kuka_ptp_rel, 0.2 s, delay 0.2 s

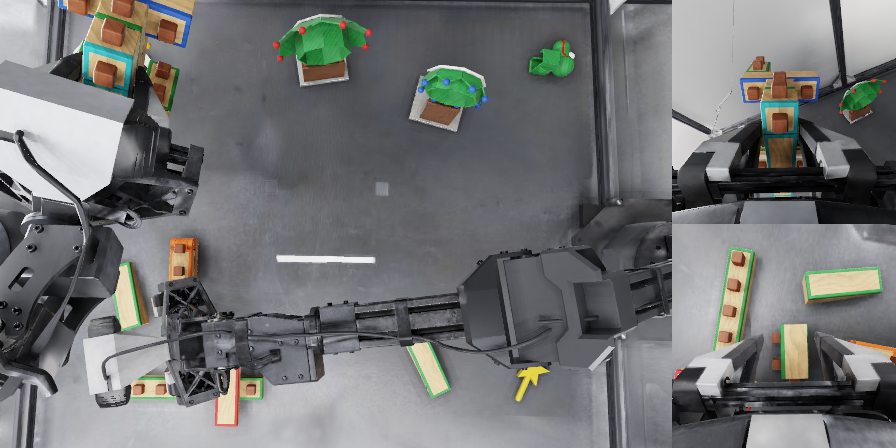R joints 9 53 -41 1 47 -5, -108 209 47, -12 51 -85, 97 22 0, 56. L joints -10 -8 9 63 100 -70, 139 161 361, 90 4 -44, -15 -91 -38, 31. Camera -7 -11 712, 9 -1 -100, 2 -100 1

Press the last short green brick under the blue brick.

R: PTP_REL {A1 0.05, A2 0.02, A3 -0.22, A4 0.05, A5 0.14, A6 0.05}
R: GRIP(56.8)
L: GRIP(0.0)
